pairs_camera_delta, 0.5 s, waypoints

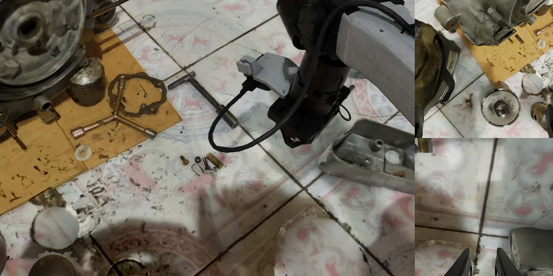R 126 -5 729, -8 50 86, 64 -64 43, 21. L -361 -31 474, -5 9 99, 100 0 5, 98. Camera 714, 7 -51 -85

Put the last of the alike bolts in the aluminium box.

R: position x=-142 y=+13 z=+41 rotation rx=-1.5 ry=+3.2 rz=+4.2 grip=+1 | L: position x=+0 y=+0 z=+0 rotation rx=+0.1 ry=+0.0 rz=+0.0
